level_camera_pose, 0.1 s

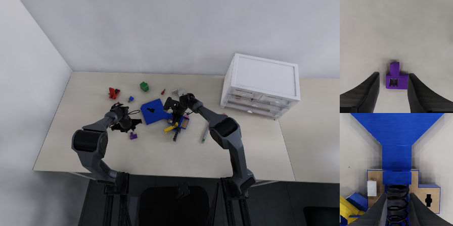R 23 937 466, -24 97 10, 38 0 92, 23. L -240 936 376, 0 100 0, 96 0 28, 30. Camera 992, -1 89 46, 100 1 0
R506734367476597510538500592023 L440734344500600500596500528030

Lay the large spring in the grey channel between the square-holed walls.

R506736366476597510539500592012 L440734344500600500596500528031
